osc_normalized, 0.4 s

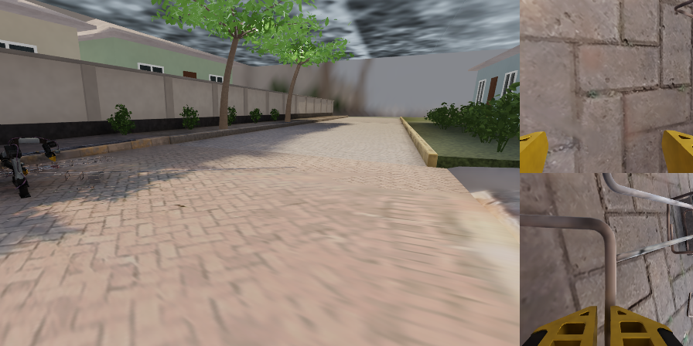R 65 1 150, 75 7 -65, 60 -47 65, 4. L 335 254 218, 23 -44 -87, -39 -86 34, 71. Camera -216 -3563 759, 69 69 -22, 71 -71 0

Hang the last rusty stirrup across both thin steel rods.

[0.077, 0.222, -0.008, -0.139, -0.100, 0.127, 1.00, 0.000, 0.000, 0.000, 0.000, 0.000, 0.000, -0.53]
